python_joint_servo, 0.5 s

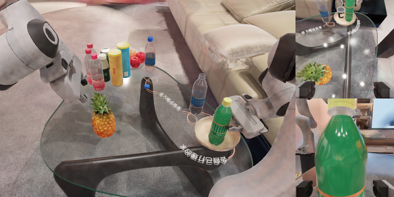R joints -36 44 -1 -103 49 76 -111, 465 -385 127, -9 98 -15, 100 9 1, 78. L joints -6 -14 -2 -139 -31 126 141, 455 125 328, 3 -42 -91, -100 -8 0, 75. Camera -114 -4 743, 77 -10 -63, -12 -99 1
right.servo_j([-0.629, 0.764, -0.014, -1.800, 0.863, 1.328, -1.939])
right.gripper.move(0.078)
left.servo_j([-0.104, -0.249, -0.033, -2.420, -0.547, 2.195, 2.457])
left.gripper.move(0.075)

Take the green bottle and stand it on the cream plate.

right.servo_j([-0.714, 0.862, -0.025, -1.588, 0.818, 1.199, -1.883])
left.servo_j([-0.104, -0.248, -0.034, -2.420, -0.547, 2.195, 2.457])
left.gripper.move(0.078)
